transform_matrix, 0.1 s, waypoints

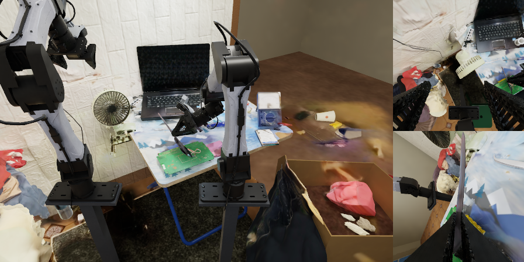R 234 -36 72, -17 84 -52, 64 -30 -71, 11. L 275 270 317, 47 0 -88, 0 -100 0, 94. Camera -518 -122 625, 81 1 -59, 1 -100 0
right matrix: 0.748 0.641 -0.174 0.234 0.454 -0.303 0.838 -0.036 0.484 -0.705 -0.518 0.072; gripper: 0.011
left matrix: 0.882 -0.001 0.471 0.275 -0.002 -1.000 0.003 0.270 0.471 -0.003 -0.882 0.317; gripper: 0.094

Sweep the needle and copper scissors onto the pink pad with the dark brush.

right matrix: 0.742 0.644 -0.185 0.239 0.494 -0.340 0.800 -0.066 0.453 -0.685 -0.571 0.067; gripper: 0.000
left matrix: 0.882 -0.001 0.472 0.275 -0.002 -1.000 0.003 0.270 0.472 -0.003 -0.882 0.317
